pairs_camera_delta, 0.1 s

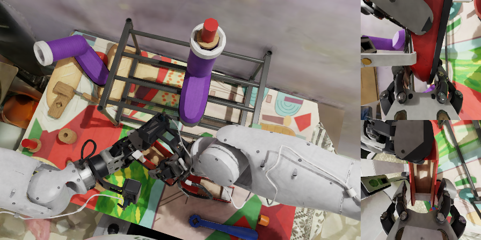R -45 108 743, -57 17 80, 62 -56 56, 84. L -95 62 762, 81 -40 43, -14 58 80, 56. Camera 960, 0 -22 -98

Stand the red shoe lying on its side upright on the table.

R: position x=-2 y=+2 z=+4 rotation rx=-0.2 ry=+0.1 rz=+0.0 grip=+1 | L: position x=+0 y=+0 z=+0 rotation rx=+0.0 ry=+0.0 rz=-0.1 grip=-40
